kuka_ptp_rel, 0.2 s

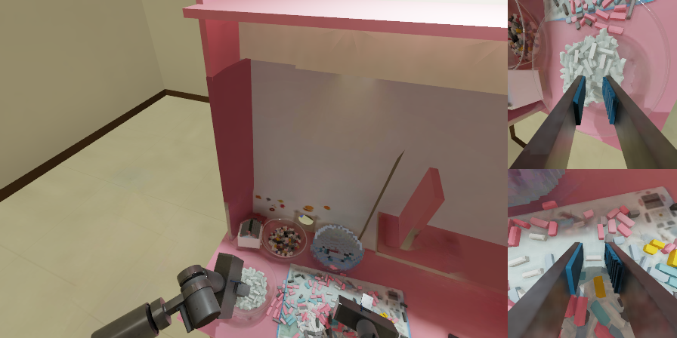R joints 95 -96 51 62 -43 -61 -92, 338 -318 20, 55 -30 -78, -49 -87 0, 25. L joints -98 -100 149 -81 4 71 44, 361 47 87, 28 -28 -92, -91 21 -35, 20. Torso joints 277. Base. Camera 57 0 840, 75 1 -66, 0 -100 -1

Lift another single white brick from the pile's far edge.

R: GRIP(10.2)
L: PTP_REL {A1 0.03, A2 -0.03, A3 -0.05, A4 0.00, A5 0.03, A6 0.01, A7 0.06}
